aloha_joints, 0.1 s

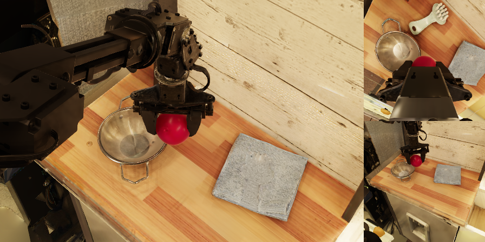R joints 14 21 13 0 57 -24, 333 80 78, 1 0 -100, 60 -80 0, 40. Camera 39 -183 610, 46 39 -80, 65 -76 0
[0.244, 0.361, 0.221, 0.009, 1.002, -0.416, 0.71]

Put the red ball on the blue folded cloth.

[0.056, 0.439, 0.128, 0.007, 1.030, -0.344, 0.00]
